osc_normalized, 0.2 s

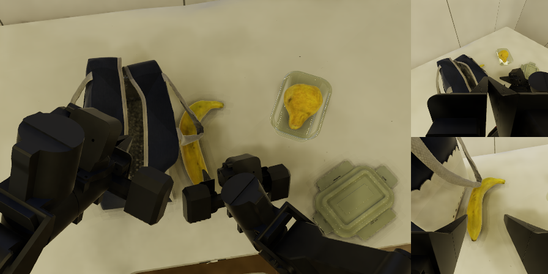R 364 -72 71, 80 26 -54, 17 -96 -20, 55. L 324 65 329, 65 -46 -60, -58 -81 0, 0. Camera 50 1 923, 41 -6 -91, -14 -99 0

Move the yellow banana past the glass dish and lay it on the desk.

[-0.042, 0.068, -0.016, 0.016, -0.071, 0.049, -0.29, 0.000, 0.000, 0.000, 0.000, 0.000, 0.000, 1.00]
